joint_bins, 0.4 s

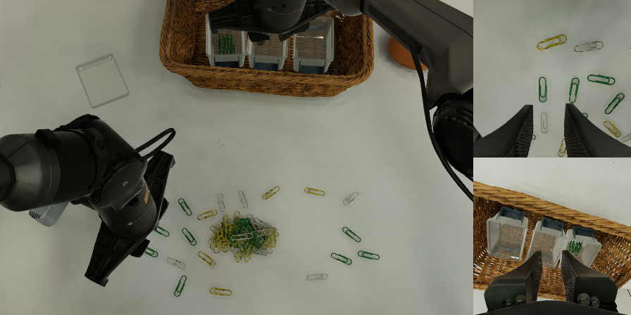R joints 33 130 -112 -8 61 23, 453 -48 128, 25 5 -97, -20 98 0, 22. L joints -42 101 -45 2 38 -108, 202 119 59, 1 -1 -100, 89 -46 1, 23. Camera -8 -1 724, 43 0 -91, -2 -100 -1

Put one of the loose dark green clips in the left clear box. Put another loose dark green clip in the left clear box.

115 99 177 134 118 78 58 128 127 128 128 128 128 60
